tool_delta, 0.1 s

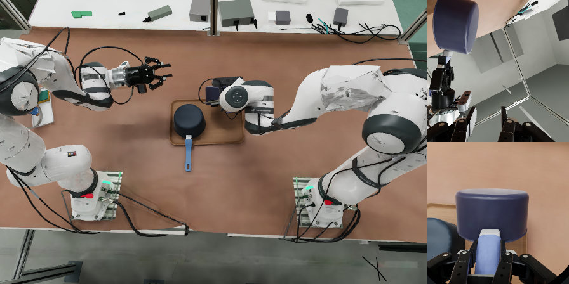R 61 949 579, -5 87 49, 100 0 10, 36. L -180 830 664, 99 -8 14, -16 -40 90, 40. Camera 1153, 1 93 38, 100 -1 0

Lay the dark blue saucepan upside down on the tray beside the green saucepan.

R498501494501502497464 L500500500500500501500
